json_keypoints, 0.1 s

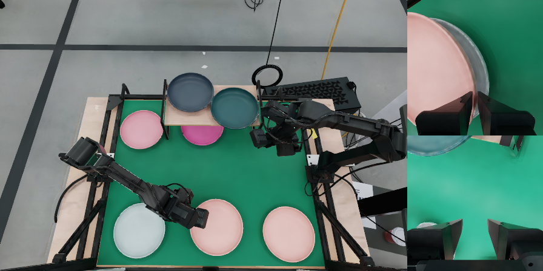R 59 -196 176, -11 36 -93, 21 -90 -37, 35. L -195 71 67, -12 -41 -90, 23 87 -43, 5. Camera -276 28 1013, 41 0 -91, 1 -100 0
{"right": {"points": [73.1, -238.8, 287.6, 53.6, -171.4, 186.5, 65.1, -220.7, 166.1]}, "left": {"points": [-180.3, 120.7, 175.0, -191.8, 82.5, 61.2, -197.8, 60.3, 72.0]}}

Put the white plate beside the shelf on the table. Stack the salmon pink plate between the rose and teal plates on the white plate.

{"right": {"points": [134.7, -257.3, 311.1, 120.7, -186.4, 211.2, 129.6, -237.5, 189.6]}, "left": {"points": [-181.5, 118.7, 165.5, -193.6, 78.0, 52.9, -198.1, 60.5, 61.4]}}
